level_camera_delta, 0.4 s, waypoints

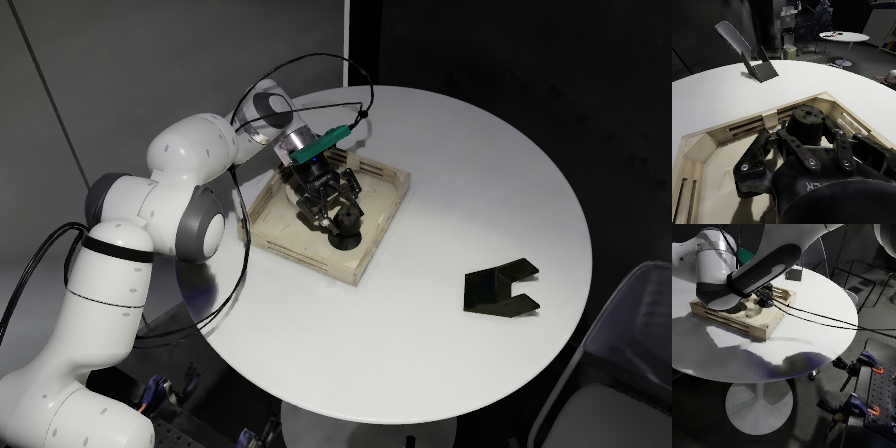R 30 1164 891, 55 49 -67, -78 2 -63, 61. Camera 1220, 0 80 61, 100 0 0

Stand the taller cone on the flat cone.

R495504500499500502461
